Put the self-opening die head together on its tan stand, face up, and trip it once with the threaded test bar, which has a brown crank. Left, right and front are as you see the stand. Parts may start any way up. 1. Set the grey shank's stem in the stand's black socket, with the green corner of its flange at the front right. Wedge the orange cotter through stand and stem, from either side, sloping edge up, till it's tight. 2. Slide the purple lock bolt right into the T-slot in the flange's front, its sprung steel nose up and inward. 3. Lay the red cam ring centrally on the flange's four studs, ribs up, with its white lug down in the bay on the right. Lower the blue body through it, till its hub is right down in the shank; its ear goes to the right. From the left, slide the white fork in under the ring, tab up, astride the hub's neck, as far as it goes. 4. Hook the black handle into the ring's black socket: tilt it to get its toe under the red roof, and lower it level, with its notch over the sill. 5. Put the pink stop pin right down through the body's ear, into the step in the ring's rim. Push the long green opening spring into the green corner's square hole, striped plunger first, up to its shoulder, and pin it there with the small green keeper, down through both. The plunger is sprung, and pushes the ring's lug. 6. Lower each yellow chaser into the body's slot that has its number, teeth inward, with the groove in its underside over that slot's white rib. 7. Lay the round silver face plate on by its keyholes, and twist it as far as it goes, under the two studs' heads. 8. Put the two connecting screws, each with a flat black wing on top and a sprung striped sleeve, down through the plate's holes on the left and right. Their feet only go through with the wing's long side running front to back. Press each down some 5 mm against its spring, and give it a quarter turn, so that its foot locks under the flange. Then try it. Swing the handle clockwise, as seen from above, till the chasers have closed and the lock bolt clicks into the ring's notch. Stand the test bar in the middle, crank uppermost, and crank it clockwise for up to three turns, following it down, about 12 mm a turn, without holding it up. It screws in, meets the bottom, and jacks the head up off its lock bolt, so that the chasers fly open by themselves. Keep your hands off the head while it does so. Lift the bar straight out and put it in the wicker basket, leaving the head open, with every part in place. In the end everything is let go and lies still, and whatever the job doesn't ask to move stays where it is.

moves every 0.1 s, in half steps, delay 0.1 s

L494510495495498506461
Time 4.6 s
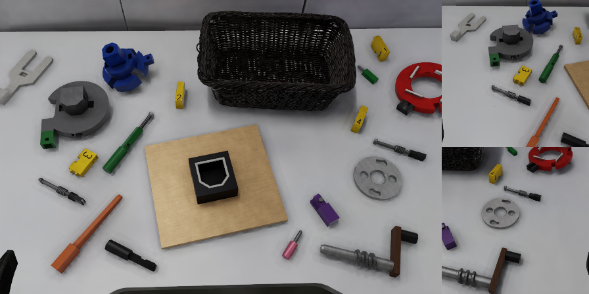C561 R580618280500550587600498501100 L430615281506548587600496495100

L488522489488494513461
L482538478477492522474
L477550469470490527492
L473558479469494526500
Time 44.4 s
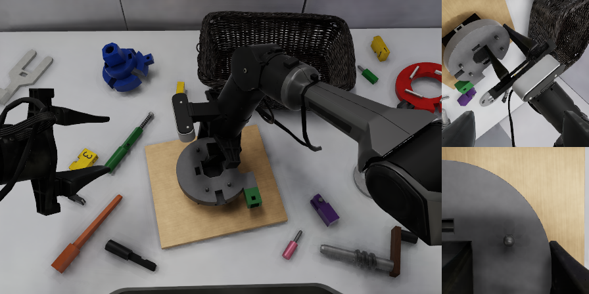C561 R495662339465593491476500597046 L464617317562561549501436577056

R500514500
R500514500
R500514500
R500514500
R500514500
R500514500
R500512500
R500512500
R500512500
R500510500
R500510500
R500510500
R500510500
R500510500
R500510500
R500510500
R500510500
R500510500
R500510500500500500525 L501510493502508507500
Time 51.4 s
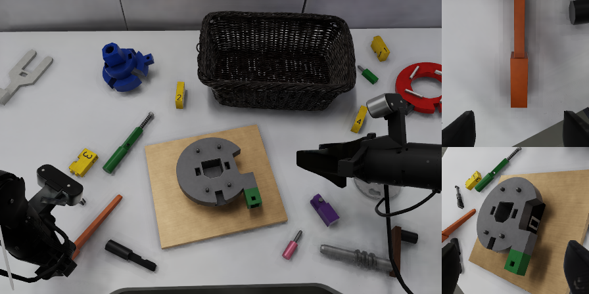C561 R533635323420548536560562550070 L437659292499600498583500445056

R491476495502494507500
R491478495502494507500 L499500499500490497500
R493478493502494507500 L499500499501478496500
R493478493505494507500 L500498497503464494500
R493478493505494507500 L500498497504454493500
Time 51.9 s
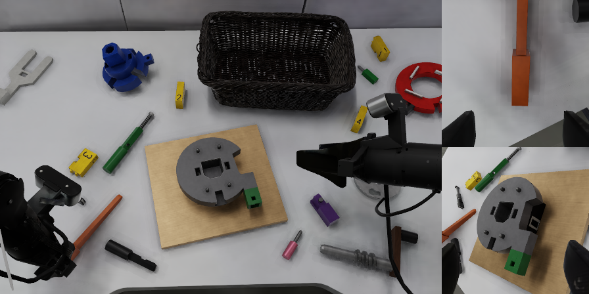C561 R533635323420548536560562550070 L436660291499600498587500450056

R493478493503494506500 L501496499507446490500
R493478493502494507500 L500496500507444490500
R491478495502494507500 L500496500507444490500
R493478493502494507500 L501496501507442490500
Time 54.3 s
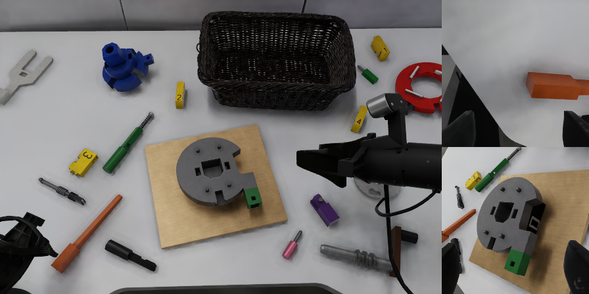C561 R533635323420548536560562550070 L434659285516598512534483593056

R493478493503494506500 L500496508502444486500
R491478495502494507500 L500496508502444486500
R491478495505494507500 L500494508503444484500
R493478493505494507500 L500494508503444484500
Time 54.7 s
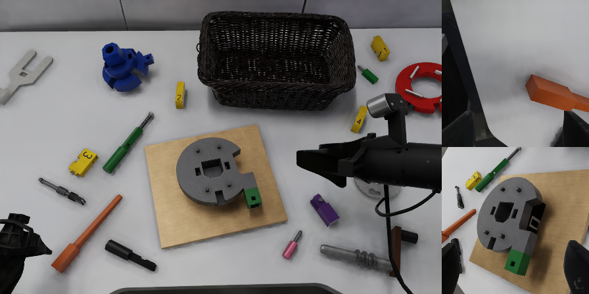C561 R533635323420548536560562550070 L434659285518597515505484599056

R493478493503494506500 L499496510503444484500
R493478493502494507500 L501496511503444484500
R491478495502494507500 L501496511503444484500
R491478495502494507500 L499494510503444484500
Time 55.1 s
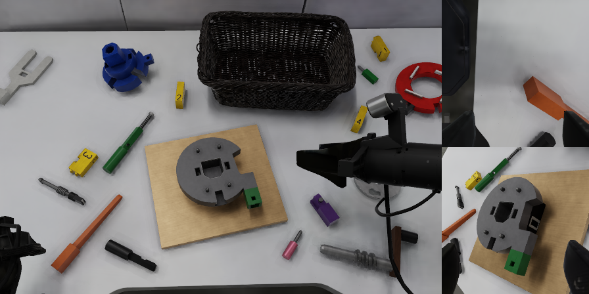C561 R533635323420548536560562550070 L434659285520596519476486596056

R493478493502494507500 L498494511503444484500
R493478493502494507500 L498494511502444483500
R493478493502494507500 L498496511502444483500
R491478495502494507500 L498496511502460489500
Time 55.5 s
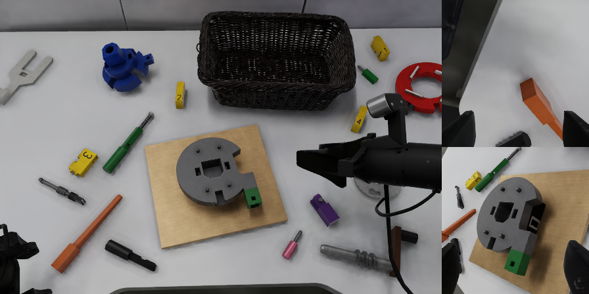C561 R533635323420548536560562550070 L434659285522595524449490586056

R491478495502494507500 L499496510504476493500
R491478495503494506500 L498494511506488497500
R491480495503494506500 L499494510506492500500
R493480496503494506500 L499494510506494500500
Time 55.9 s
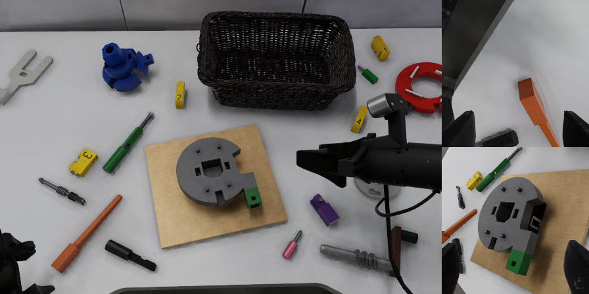C561 R533635323420548536560563550070 L434659286522594525442492581056

R491478495503494506500 L499496510506494500500
R491478495503494506500 L498496509506496500500
R493480496503494506500 L498496509506496500500
R493480496504494504500 L498496509504496501500
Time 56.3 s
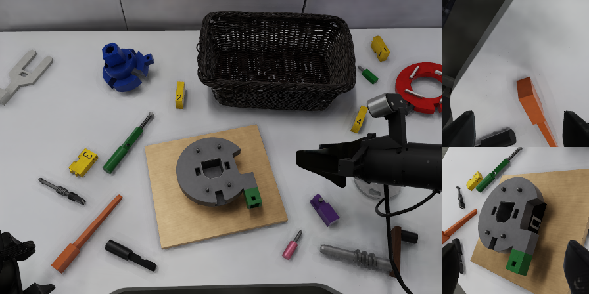C561 R533635323420548536560563550070 L434659286522594526441491580056

R493480496506494505500 L499496507
R491480495506494505500 L498496509506496500500
R493480493504494504500 L498496509
R494480495503494506500 L498496509
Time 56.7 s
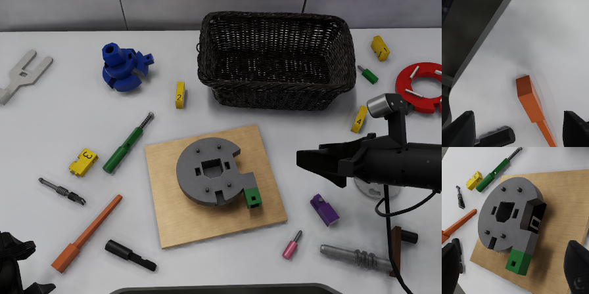C561 R533635323420548536560562550070 L434659286521594527441491580056

R493480496503494506500 L498496509
R491480495503494506500 L498496509
R491480495503494506500 L498496509
R491480495503494506500 L504490514506506500500
R491480495503494506500 L508486518508514500500
R491480495503494506500 L514478529513528501500
R493484496503496506500 L520472534516538501500
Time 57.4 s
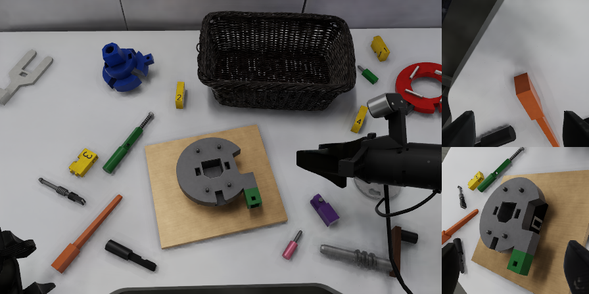C561 R533634323419546535558563551070 L435657287522593528446488583056

R496488499 L525466538517544499500
R500494500 L526466540517546499500
R500494500 L529468537517548499500
R501494501 L529470534518550500500
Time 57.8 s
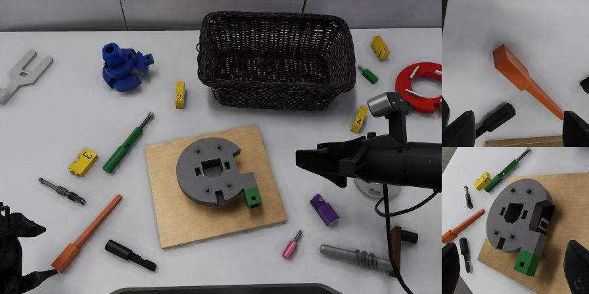C561 R532633322418545535557564552070 L438652294530591530472478593056

R501496501 L527474527516550503500
L522478523516550506500
L519484517515550508500
L516490512513550509500
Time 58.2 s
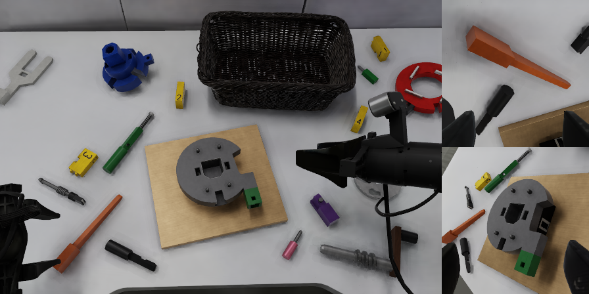C561 R532633322418545535557564552070 L441650296533590529496470595056

L515494508511550512500
L512496505511548512500
L507500501508548515500
L503504497507550517500
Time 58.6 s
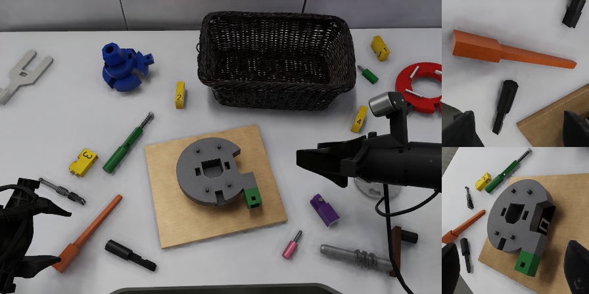C561 R532633322418545535557564552070 L443650297535591524526466590056

L500508494507550519500
L497510492507550519500
L495510493507550519500
L494508495505550518500
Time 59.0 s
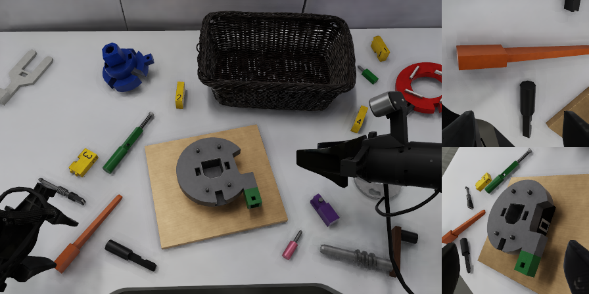C561 R532632322418545535557563552070 L443652295532593518549468581056

L496506496505552518500
L494506495505552518500
L494508495505552518500
L493508496507550517500
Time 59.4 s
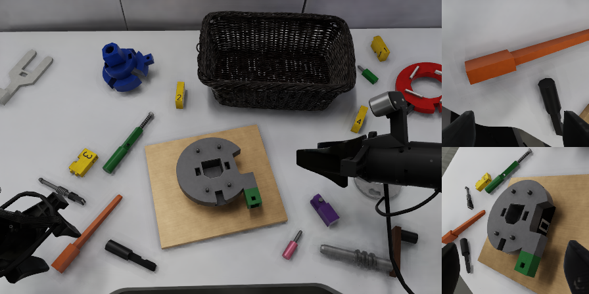C561 R532632322418545535557563553070 L442654293527596512572472563056

L493506499505550515500
L493506499505550515500
L493506499504552517500
L493506499504552517500
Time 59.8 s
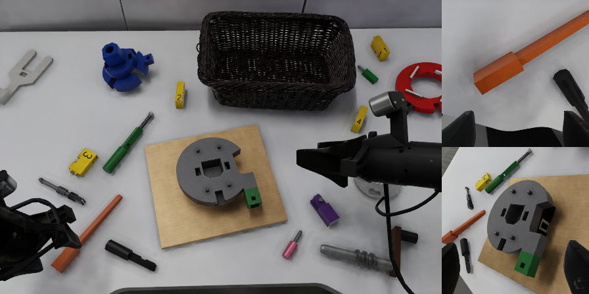C561 R532632322418545535557563552070 L441656292521598507590478538056

L492504500504552517500
L490504502504552514500
L492504503504552514500
L492504503504552514500
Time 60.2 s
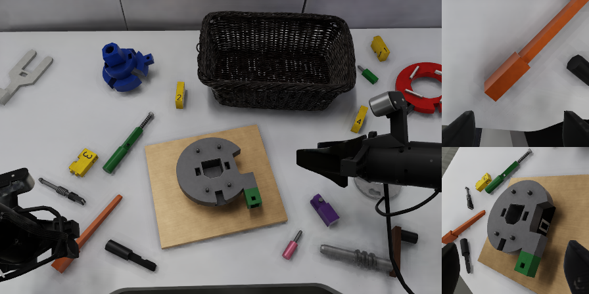C561 R532632322418545535557563552070 L439657291515599504598485511056

L492504503502552515500
L492502503501552514500
L492502506501552514500
L492502506501552514500
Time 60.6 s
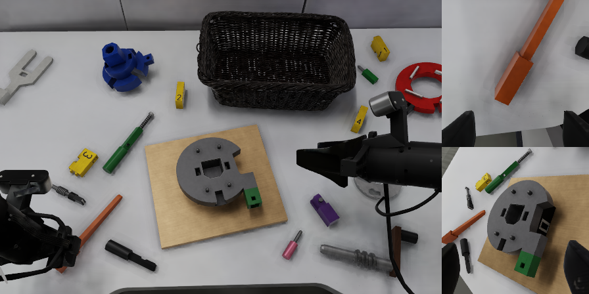C561 R532632322418545535557563552070 L438658291509600501599491486056

L492502506501550514500
L493502507502548513500
L493500507501544511500
L495500509499540510500
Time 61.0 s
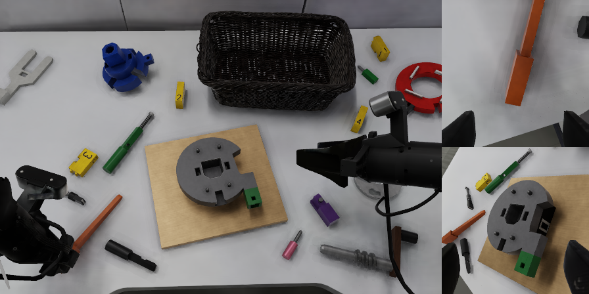C561 R532632322418545535557563552070 L437659291502600500591498459056

L496500507500532508500
L496498507500526506500
L497498506502516504500
L500498506500510503500
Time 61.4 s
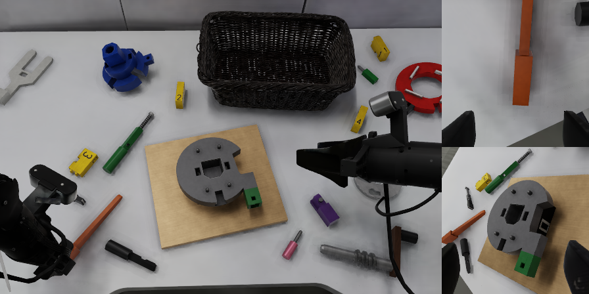C561 R532632322418545535557563552070 L436659292500600500585500448056

L500498506
L500498506
L500496506
L500496506
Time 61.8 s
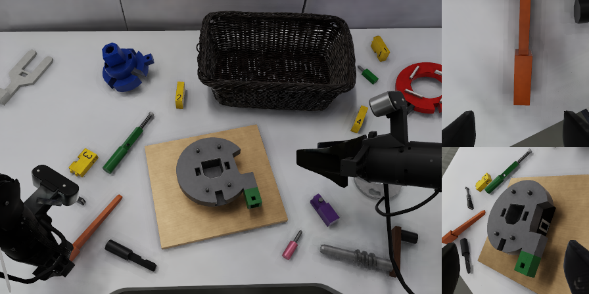C561 R532632322418545535557563552070 L436659292499600500585501447056

L500496506
L500498506
L500498506
L502498504
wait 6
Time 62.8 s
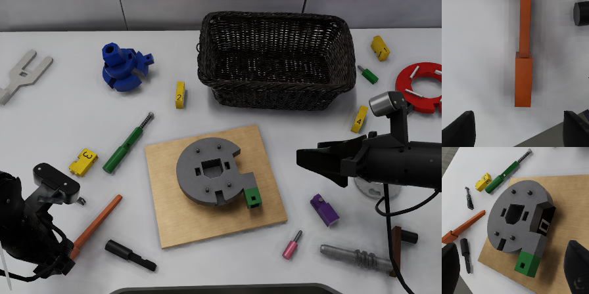C561 R532632322418545535557563552070 L436659293499600500584501446056

L500518500500500500474
L501536501501500499474
L503550500501500499485
L501552501
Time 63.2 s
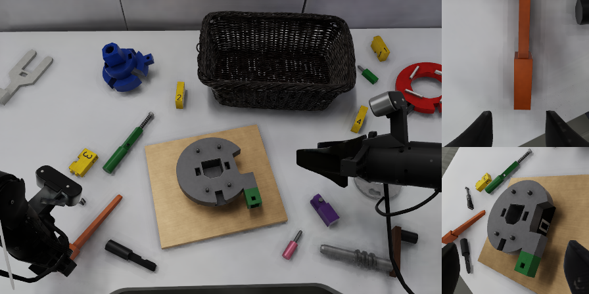C561 R532632322418545535557563552070 L436663292498600498584500446031

L501542501
L500536500
L500530500
L500528500
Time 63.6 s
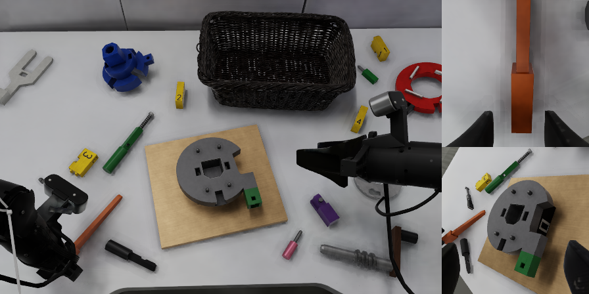C561 R532632322418545535557563552070 L436669292499600499584500445031

L500520500
L499518499
L499520499
L499516499
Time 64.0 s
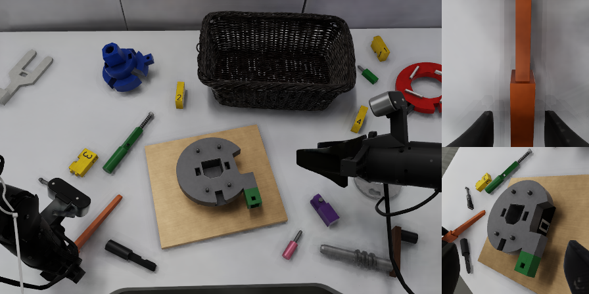C561 R532632322418545535557563552070 L436672292499600499583500445031

L499514499
L499514499
L497512497
L497508497
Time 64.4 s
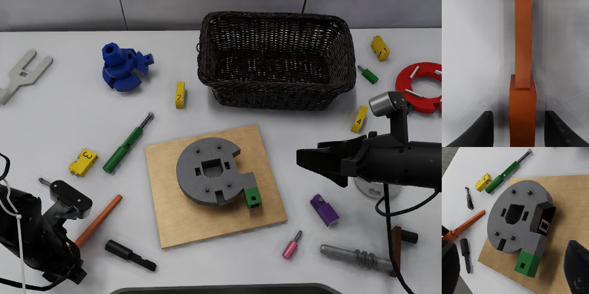C561 R532632322418545535557563552070 L436673292499600499583501445031

L497506497
L498504496
L498504496
L500504497
L499504499
L499504499
L499504499
hold
L499504499
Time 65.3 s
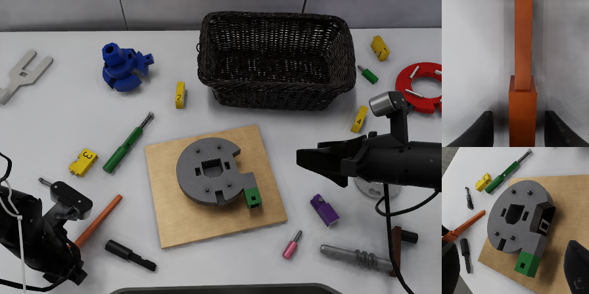C561 R532632323418545535557563552070 L436674292499600499583501445031

L497502497
hold
hold
hold
L500502497500500500469
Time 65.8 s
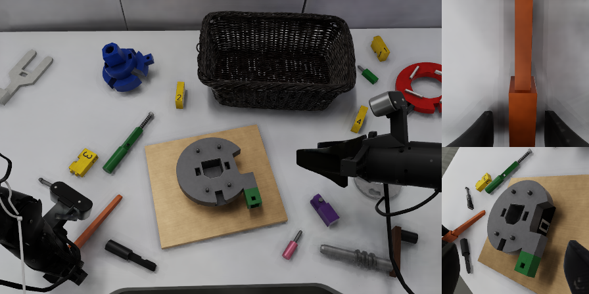C561 R532632323418545535557563552070 L436674292499600500583501445025

L500502497500500500469
L499502499500498500482
L499502499500498500487
L499502499500498500487
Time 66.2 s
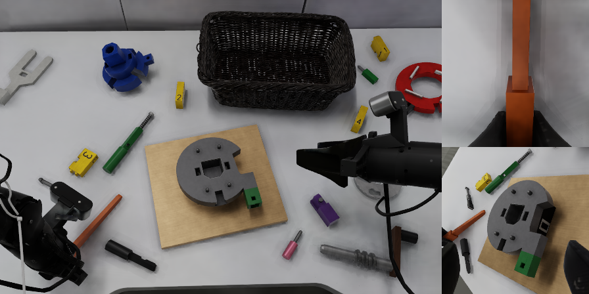C561 R532632323418545535557563552070 L436674292499600499583501445013

L499502499500498500487
L500492497
L500482497497498500490
L500462497497500500490
L501444501
L508444521501516499490
L513450536501530499490
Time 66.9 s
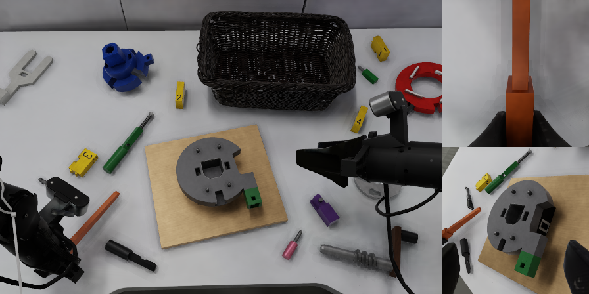C561 R532632323418545535557563552070 L436668293498600499583501444013

L517468550503544497490
L518482557503548497490
L520494558501550499490
L520498558501550499490
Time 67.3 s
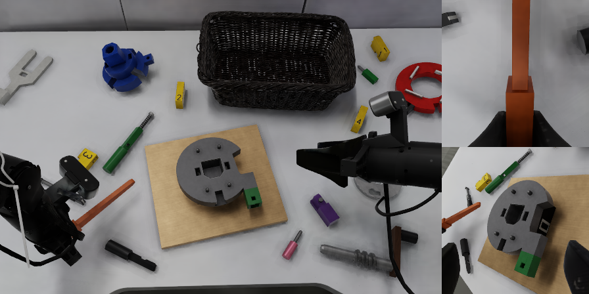C561 R532632323418545535557563552070 L439664302499600500566501425013

L520500558503550500490
L518502557503552500490
L518504554503548500490
L518504551503546500490
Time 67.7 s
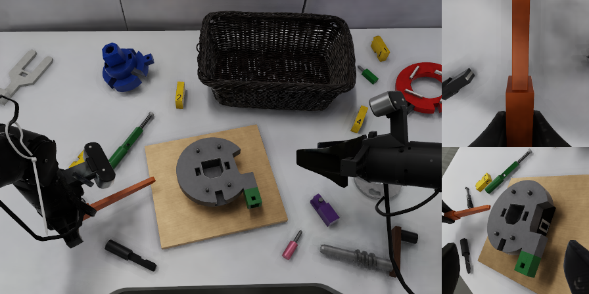C561 R532632323418545535557563552070 L442666310500600500545500411013

L519506547503540500490
L522506544504536498490
L517504532504524498490
L520504523504514498490
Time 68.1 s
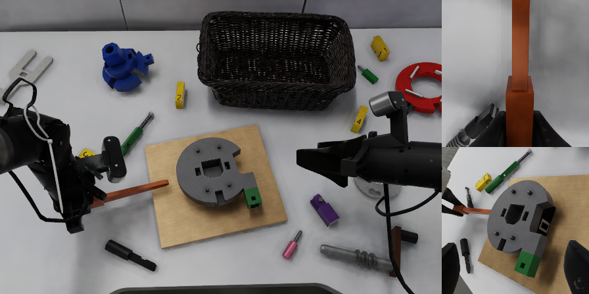C561 R532632323418545535557563552070 L444667317500600500527500404013

L522506517503506500490
L523506516
L519504515
L518502513
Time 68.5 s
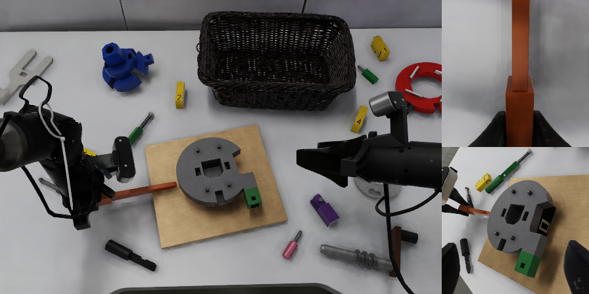C561 R532632323418545535557563552070 L447669318500600500523500403013

L518504510
L519504512
L519504512
L515500511
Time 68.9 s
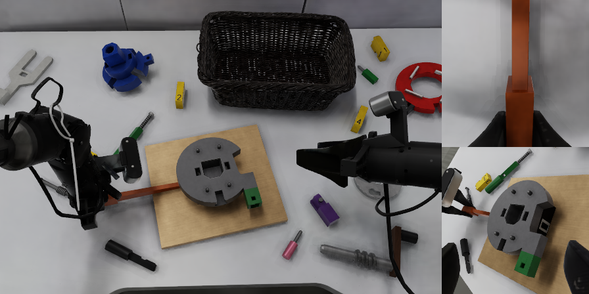C561 R532632323418545535557563552070 L449671318499600500524500403014

L510496509
L506496508
L505494510
L503494508
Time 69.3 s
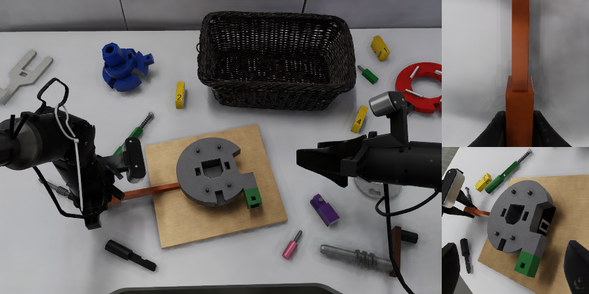C561 R532632323418545535557563552070 L450671319500600500524501403014

L505496507
L505496507
L505496507
L505496507
L505496507
L503496506
L503496506
L502496504
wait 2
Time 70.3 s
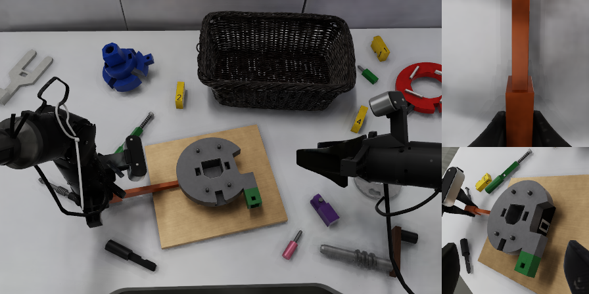C561 R532632323418545535557563552070 L450671320500600501524501403014

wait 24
L504500498499502499490
L508502497
L510502495
L514502494
L511502494
L507502495
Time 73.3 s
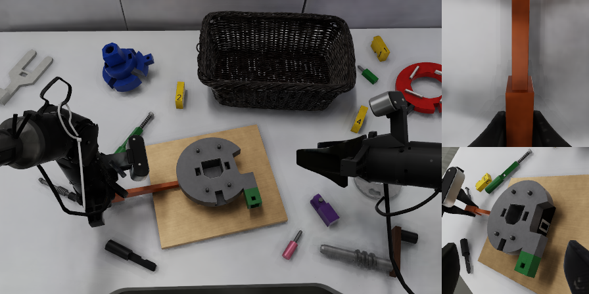C561 R532632323418545535557563552070 L452670319500600502522502402014

L503502497
L503502497
L503502497
L503502497
L503502497
L503502497
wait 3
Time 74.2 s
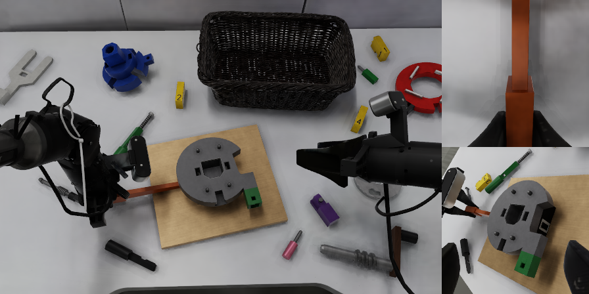C561 R532632323418545535557563552070 L452670319501600502522501403014

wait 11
L504502501497500500490
L510502501
L516500503
L517498505
L511498502
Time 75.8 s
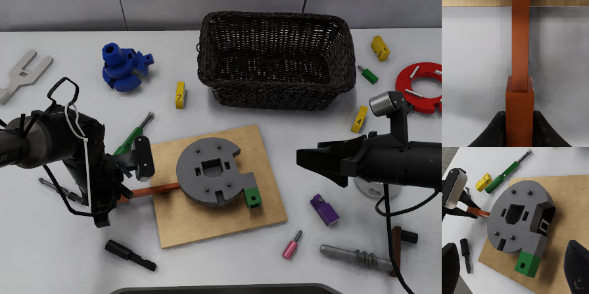C561 R532632323418545535557563552070 L454671320501600501522500402014

L506498503
hold
hold
hold
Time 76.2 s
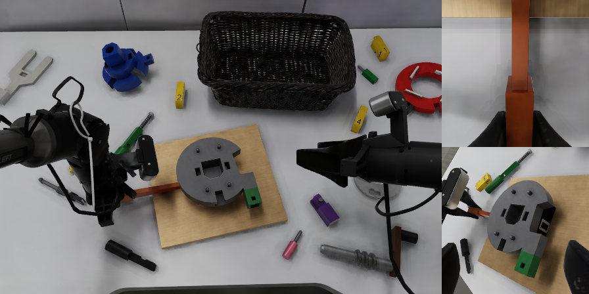C561 R532632323418545535557563552070 L455671320501600501522500403014

L513498504
L526498507
L537498509
L542498511
L542498511
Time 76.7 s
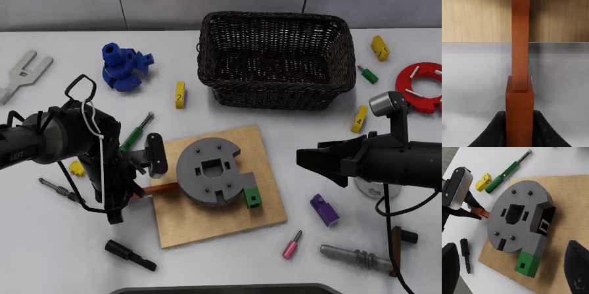C561 R532632323418545535557563552070 L460671321501600500522500402014

L542498511
L540498512
L540498512
L539498511
